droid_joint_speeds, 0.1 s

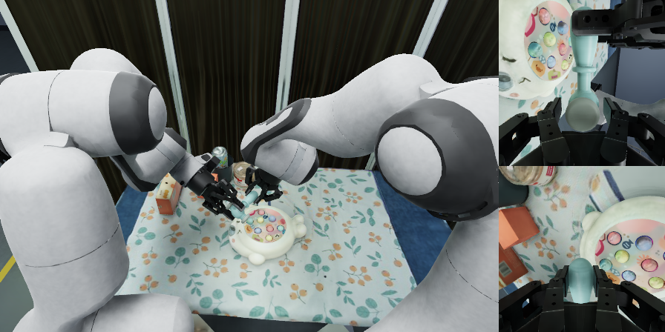R joints 17 9 11 -137 45 153 -23, 466 32 140, 5 42 -91, -53 -76 -38, 28. L joints 5 17 -3 -131 -49 100 9, 393 87 151, -42 -78 -47, -9 -48 87, 51. Camera -134 37 822, 73 1 -68, 3 -100 1

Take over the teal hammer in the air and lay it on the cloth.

[-0.04, -0.07, -0.06, -0.09, -0.11, -0.02, -0.02, 1.00, 0.04, -0.03, 0.05, 0.08, 0.07, -0.12, -0.04, 0.20]
